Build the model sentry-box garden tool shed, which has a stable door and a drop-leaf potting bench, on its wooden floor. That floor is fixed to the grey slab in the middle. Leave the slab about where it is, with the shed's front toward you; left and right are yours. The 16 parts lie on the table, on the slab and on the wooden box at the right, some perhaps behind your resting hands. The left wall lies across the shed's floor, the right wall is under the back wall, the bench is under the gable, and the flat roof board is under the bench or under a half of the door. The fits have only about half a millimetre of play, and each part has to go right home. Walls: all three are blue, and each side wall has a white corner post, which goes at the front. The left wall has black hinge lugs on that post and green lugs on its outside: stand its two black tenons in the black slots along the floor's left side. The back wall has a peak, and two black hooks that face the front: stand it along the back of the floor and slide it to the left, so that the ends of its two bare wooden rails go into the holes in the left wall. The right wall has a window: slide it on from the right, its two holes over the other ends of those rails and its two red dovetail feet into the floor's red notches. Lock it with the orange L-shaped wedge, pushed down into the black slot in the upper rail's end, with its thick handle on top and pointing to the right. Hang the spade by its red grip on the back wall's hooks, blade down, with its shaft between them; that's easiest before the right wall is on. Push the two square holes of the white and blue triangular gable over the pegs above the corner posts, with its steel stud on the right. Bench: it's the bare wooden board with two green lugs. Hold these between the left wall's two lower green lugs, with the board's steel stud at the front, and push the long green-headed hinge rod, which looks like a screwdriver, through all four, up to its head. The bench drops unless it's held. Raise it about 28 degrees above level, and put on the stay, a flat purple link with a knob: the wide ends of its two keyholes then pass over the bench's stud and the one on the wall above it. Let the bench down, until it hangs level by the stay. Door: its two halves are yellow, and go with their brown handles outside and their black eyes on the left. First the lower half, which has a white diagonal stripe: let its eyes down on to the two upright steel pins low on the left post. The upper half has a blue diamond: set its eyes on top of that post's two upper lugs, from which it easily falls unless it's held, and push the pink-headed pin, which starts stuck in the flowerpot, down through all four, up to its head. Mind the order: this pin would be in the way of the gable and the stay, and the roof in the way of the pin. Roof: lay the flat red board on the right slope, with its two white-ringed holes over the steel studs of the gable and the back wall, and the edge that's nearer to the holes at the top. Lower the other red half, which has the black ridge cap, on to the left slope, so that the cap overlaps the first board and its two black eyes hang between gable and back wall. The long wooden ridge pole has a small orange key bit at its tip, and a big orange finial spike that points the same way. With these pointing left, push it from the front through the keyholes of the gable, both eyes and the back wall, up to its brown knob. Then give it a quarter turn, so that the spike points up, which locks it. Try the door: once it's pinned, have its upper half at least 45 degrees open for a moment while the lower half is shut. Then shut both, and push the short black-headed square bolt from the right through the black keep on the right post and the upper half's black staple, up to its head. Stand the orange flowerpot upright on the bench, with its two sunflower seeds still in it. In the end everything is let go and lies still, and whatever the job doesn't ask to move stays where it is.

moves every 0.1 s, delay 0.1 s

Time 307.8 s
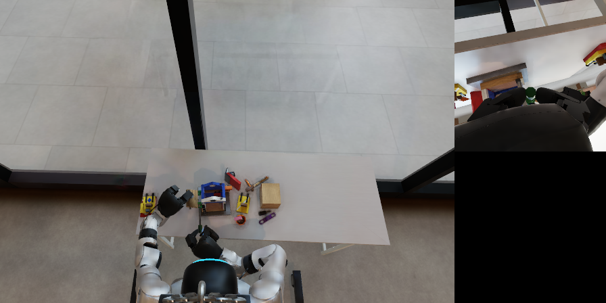C563 R480757297479557580404473494012e539729273 L466753330561557555559421516011e440727271

hold
hold
hold
R500500499
R500499499
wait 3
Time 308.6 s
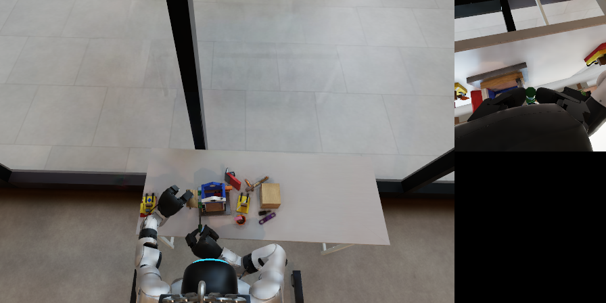C563 R480757298480557580404474495012e539729274 L466753330561557555559421516011e440727271

R500499500
R499499501
R499499502
R499499503
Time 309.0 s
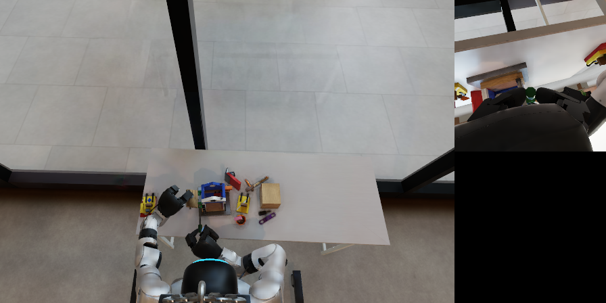C563 R480757298480557580404473495012e539729274 L466753330561557555559421516011e440727271

R499499504e496497505
R499500506e496496505
R499500507
R500500508
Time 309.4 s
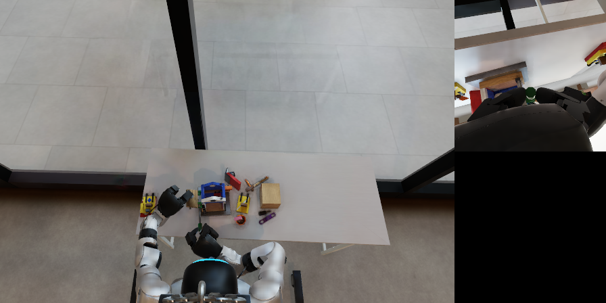C563 R479757299480557580404473495012e538728275 L466753330561557555559421516011e440727271

R499500509
R499499510
R499499510
R500499510
